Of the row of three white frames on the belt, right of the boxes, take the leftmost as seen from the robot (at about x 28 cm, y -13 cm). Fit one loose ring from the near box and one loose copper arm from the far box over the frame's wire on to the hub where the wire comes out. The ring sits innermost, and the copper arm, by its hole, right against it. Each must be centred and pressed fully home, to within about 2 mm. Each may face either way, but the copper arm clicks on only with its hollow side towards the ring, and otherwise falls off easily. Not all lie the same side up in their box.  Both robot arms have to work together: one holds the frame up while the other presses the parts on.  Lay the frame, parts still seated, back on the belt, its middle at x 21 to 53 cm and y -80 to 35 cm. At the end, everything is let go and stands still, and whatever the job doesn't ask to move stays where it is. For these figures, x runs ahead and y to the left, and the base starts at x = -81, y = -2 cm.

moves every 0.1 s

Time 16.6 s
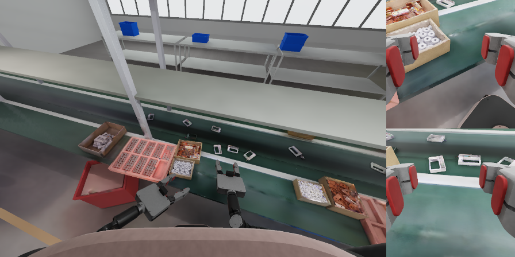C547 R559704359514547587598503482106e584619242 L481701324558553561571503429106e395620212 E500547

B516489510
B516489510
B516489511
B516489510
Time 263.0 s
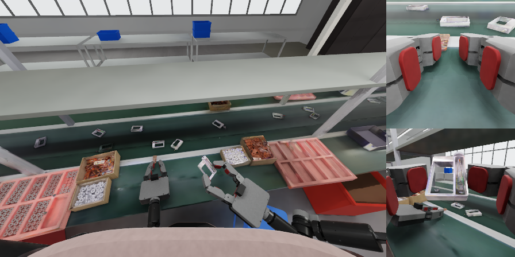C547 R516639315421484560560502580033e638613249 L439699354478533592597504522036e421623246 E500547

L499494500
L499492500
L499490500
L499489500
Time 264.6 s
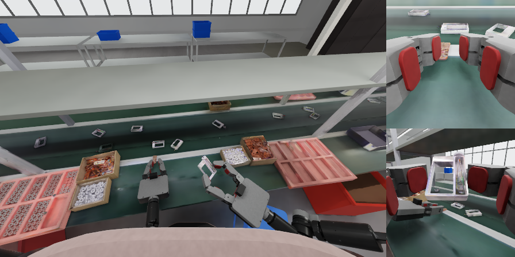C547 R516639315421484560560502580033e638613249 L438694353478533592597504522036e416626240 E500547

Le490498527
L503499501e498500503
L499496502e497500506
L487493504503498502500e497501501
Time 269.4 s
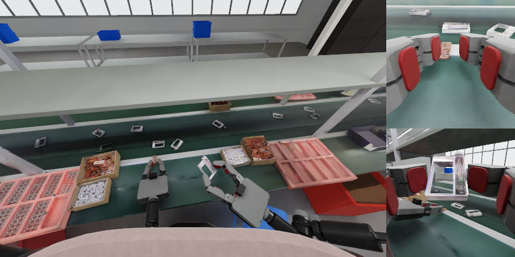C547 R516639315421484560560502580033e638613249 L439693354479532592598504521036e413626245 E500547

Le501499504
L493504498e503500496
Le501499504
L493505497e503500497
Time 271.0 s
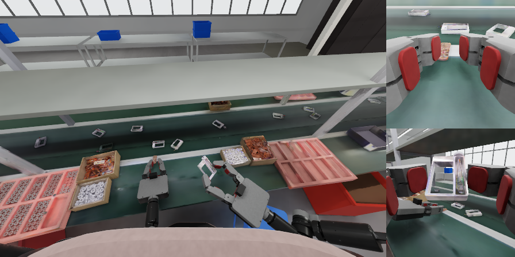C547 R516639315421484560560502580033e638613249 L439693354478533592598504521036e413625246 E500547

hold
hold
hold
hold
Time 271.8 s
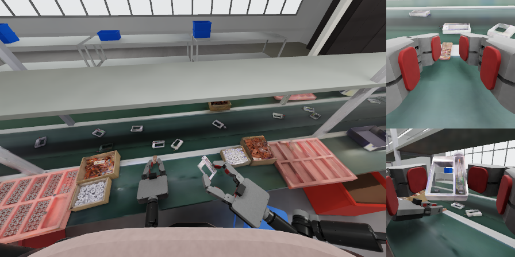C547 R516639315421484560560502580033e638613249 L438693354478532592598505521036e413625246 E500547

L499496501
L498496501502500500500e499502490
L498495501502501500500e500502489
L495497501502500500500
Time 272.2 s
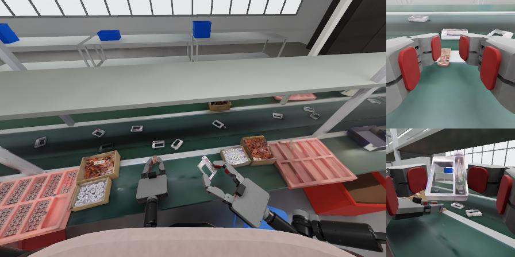C547 R516639315421484560560502580033e638613249 L438691354480529594598504520036e413626244 E500547

L497497501503500501500
L498498501502501501500
L499498503503502500500e502500496
L498500502503501501500e506499497
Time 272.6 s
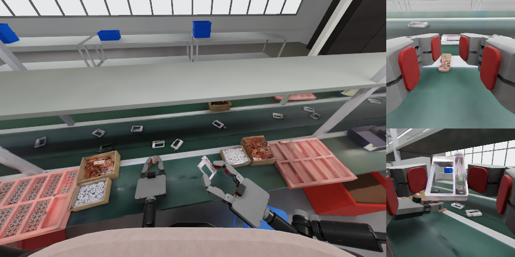C547 R516639315421484560560502580033e638613249 L437689355481524595598504518036e413626244 E500547

L496501501503500501500
L498501501503501501500
L498500502503501501500
L498499503503501500500
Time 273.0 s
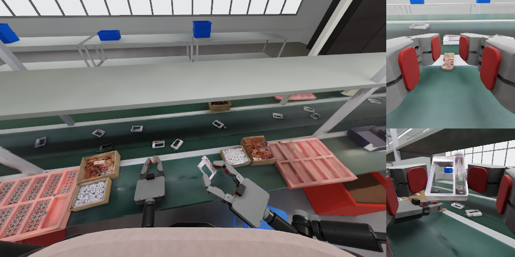C547 R516639315421484560560502580033e638613249 L436690356482520596598504518036e417624247 E500547

L499499503503502501500
L499499502503502501500
L500499503503501501500
L500499503504501501500e506504505
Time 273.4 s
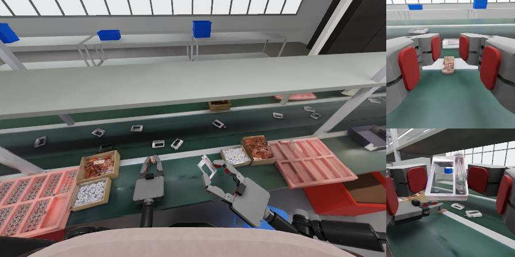C547 R519637316421483559560502580033e641613250 L438689357484515597599504516036e424622252 E500547

L499502502504501500500
L499500503504501501500
L499502502503501501500
R500498500
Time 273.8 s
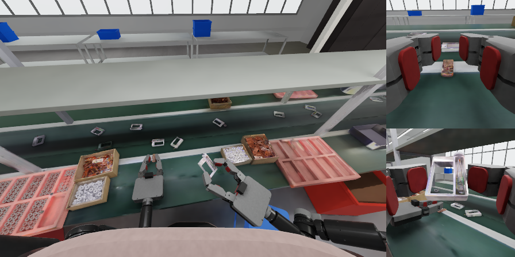C547 R518634316422483560560502580033e641611249 L437684357485510598599504514036e424620252 E500547

R500498500 L499502501502501500500
R500496500 L498500502503501500500
R500496500
L499502501502501501500
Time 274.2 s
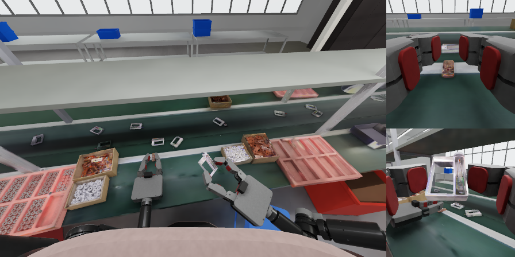C546 R519629319422484561562502579033e643607251 L438678363488507599599504512036e424618257 E500547

R500498500 L499501501
R500497500 L500501501502501500500
L499501501503501500500
L498501502503501501500
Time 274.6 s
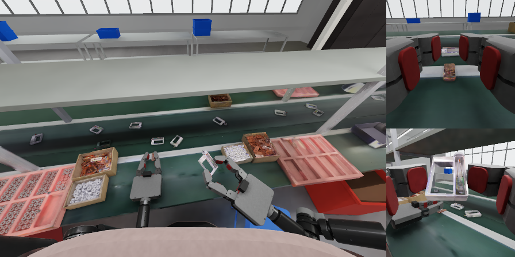C547 R518630316422483560561502579033e644610248 L437680360489504599599504511036e422623253 E500547

L499503501
R500498500 L499500501502500500500
R500497500 L499500502503501500500
L499502501
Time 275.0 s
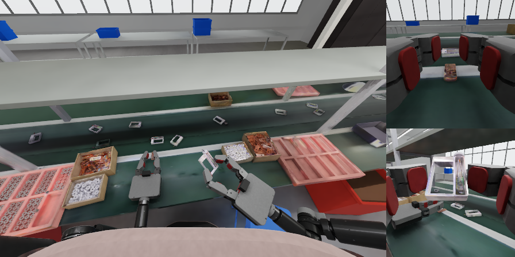C547 R520625318421483560560502580033e647606251 L437675361489501599599504511036e422620254 E500547

R499498500 L499501500502500500500
R500498500e503504499 L499501501e500505501
L500503501
R500498500 L499501500
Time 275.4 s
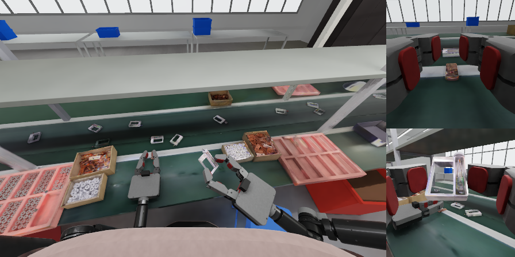C547 R519624316421484559560502580033e648606250 L436674360489500599599504511036e421621253 E500547

R499497500
R500497500
hold
hold
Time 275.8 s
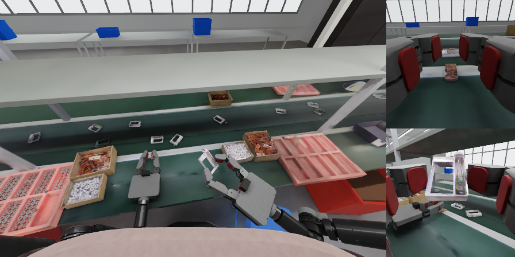C547 R519624316421484559560502580033e648606250 L436674360489500599599504511036e421621253 E500547

hold
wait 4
L500500501499500500500
hold
L498501501498500500500
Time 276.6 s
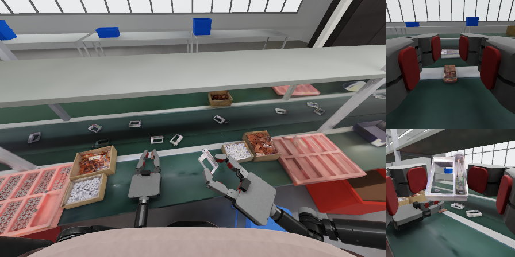C547 R519624316421484559560502580033e648606250 L437674360489501599599504511036e418622252 E500547

hold
L498498501499500500500
L500498502498500500500e485507482
L500497502e487507480
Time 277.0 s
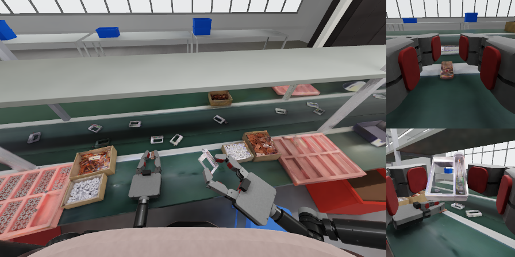C547 R519624316421484559560502580033e648606250 L437675360490504599599504510036e412624247 E500547

L492497503498498501500
L498497504496500501500
L502496503496501499500
L500497502496500500500
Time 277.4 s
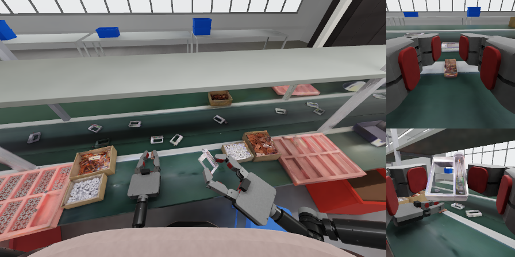C547 R519624316421484559560502580033e648606250 L436676360488510599599503512036e407626242 E500547

L500493504497500501500
L500492505497501501500
L499492505497501501500
L498490505498501501500
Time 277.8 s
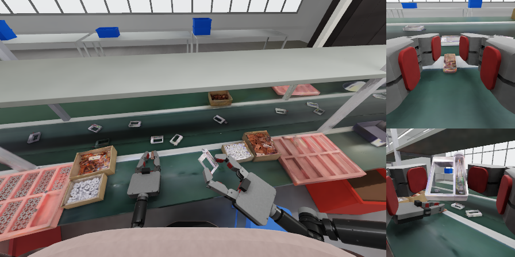C547 R519624316421484559560502580033e648606250 L437678360488517598599503511037e404627238 E500547

L498489505
L498487506500501501500
L498486506
L497486506502500502500
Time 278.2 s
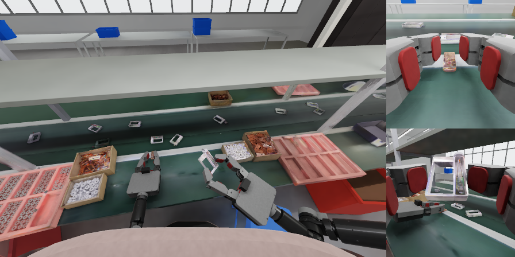C547 R519624316421484559560502580033e648606250 L436679360488520597599503511037e403627237 E500547

L498486506503501502500
L498485506503501502500
L498490504
L499495503
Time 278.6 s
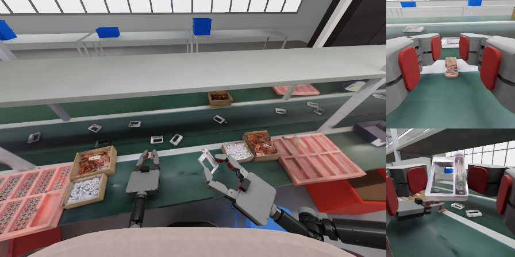C547 R519624316421484559560502580033e648606250 L436676361489518598599504511036e402627236 E500547

L500497501
hold
hold
hold
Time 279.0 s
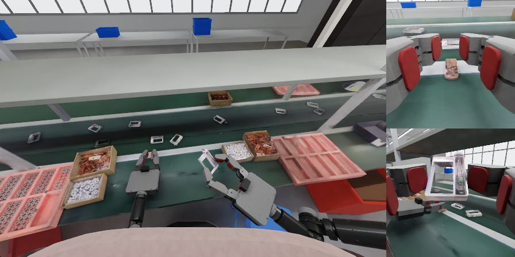C547 R519624316421484559560502580033e648606250 L436675361489518598599505511036e402627236 E500547

L500501500
L500502500
L500504500
L500505500
L500504501
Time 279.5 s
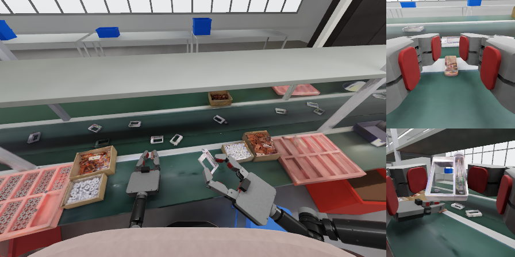C547 R519624316421484559560502580033e648606250 L436677361489518598599505511036e403627236 E500547

L500504501
L500504500
L500503500
L500502500
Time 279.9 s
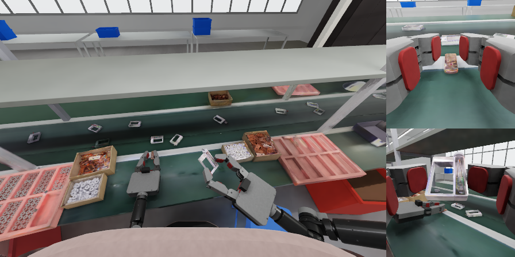C547 R519624316421484559560502580033e648606250 L436678361489518598599505511036e404627237 E500547

L500503500
L500503500
L500503500
L500503500
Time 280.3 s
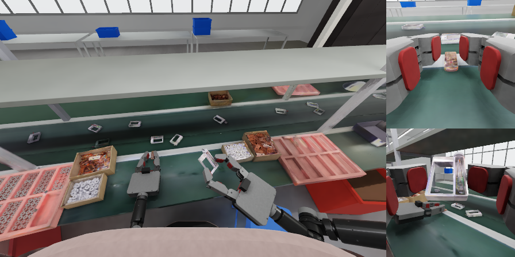C547 R519624316421484559560502580033e648606250 L436679361489518598599505511036e404627238 E500547

L500502500
L500502500
L500502501
L500502501
